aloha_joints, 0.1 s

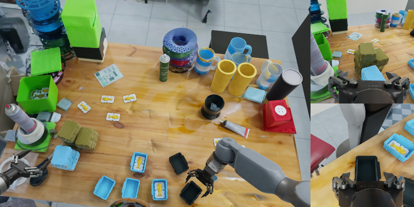R joints -131 -28 72 107 23 27 -65, 251 -225 41, -44 33 -84, 60 80 0, 92. L joints 131 -52 -110 -122 -52 35 52, 292 454 223, 75 -31 -59, -37 -93 2, 103. Camera 42 -43 1233, 48 3 -88, 10 -99 2
[2.287, -0.912, -1.921, -2.127, -0.901, 0.606, 0.904, 1.00, -2.290, -0.487, 1.253, 1.866, 0.395, 0.479, -1.133, 0.89]

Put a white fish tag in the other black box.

[2.287, -0.912, -1.921, -2.127, -0.901, 0.606, 0.904, 1.00, -2.274, -0.461, 1.282, 1.883, 0.417, 0.466, -1.178, 0.90]
